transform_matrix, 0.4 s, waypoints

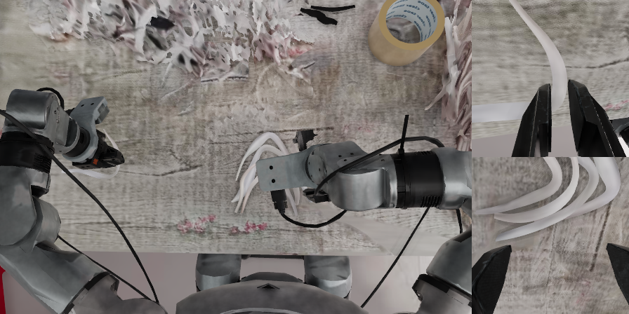R 219 -58 72, 10 17 -98, 98 16 13, 78. L 228 281 57, -17 -19 -97, 6 -98 18, 12. Camera 155 -3 704, 13 9 -99, 1 -100 -9
right matrix: -0.182 0.978 0.098 0.219 0.972 0.164 0.167 -0.058 0.147 0.126 -0.981 0.072; gripper: 0.078
left matrix: 0.983 0.060 -0.174 0.228 0.026 -0.981 -0.191 0.281 -0.183 0.183 -0.966 0.057; gripper: 0.012

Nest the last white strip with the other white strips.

right matrix: -0.236 0.969 0.074 0.217 0.963 0.223 0.151 -0.112 0.130 0.107 -0.986 0.082; gripper: 0.080
left matrix: 0.871 -0.425 -0.246 0.246 -0.457 -0.885 -0.090 0.196 -0.180 0.191 -0.965 0.060; gripper: 0.000
